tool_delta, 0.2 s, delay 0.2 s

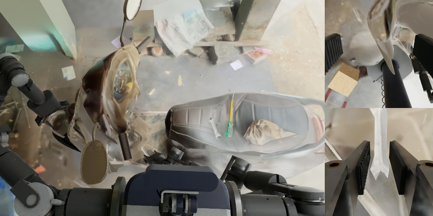R -95 1562 401, -37 85 37, 79 8 60, 22. L -433 997 409, 0 100 0, 78 0 62, 74. Camera 1623, 0 91 42, 100 0 0

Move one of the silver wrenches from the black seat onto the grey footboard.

R477500509501499498495 L500500500500500500500
